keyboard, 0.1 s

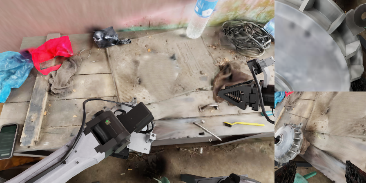R 273 441 203, -70 60 38, 71 53 47, 60. L -47 575 88, 2 99 13, -22 13 -97, 80. Camera 704, 0 91 42, 100 0 0

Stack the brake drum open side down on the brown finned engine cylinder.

L> f3 x41
